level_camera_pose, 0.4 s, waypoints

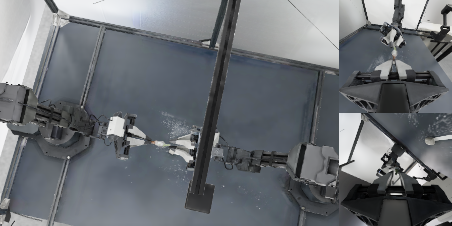R 4 1317 153, -97 15 20, -7 61 -79, 17. L -79 1320 167, 94 28 -19, -16 -11 -98, 4. Camera 1444, 0 98 20, 100 0 0
R501829288403515520493561421017 L480830292594528481484489402004

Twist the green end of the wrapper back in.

R502829288403514519493561421018 L480830292594528481484489402000
